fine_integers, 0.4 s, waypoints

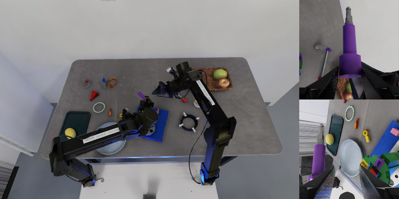R 365 -53 266, 2 82 -57, 19 -56 -81, 33. L 304 -11 288, 91 -13 -39, 36 -17 92, 30. Camera -121 -34 986, 53 2 -85, -1 -100 -3
36491,-5279,26553,-21684,-1899,-1325,3337,30437,-1063,28833,16683,12917,9822,2985

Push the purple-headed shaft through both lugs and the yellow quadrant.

36496,-5290,26567,-21710,-1989,-1405,3258,32032,-2270,26619,15186,13709,9807,0
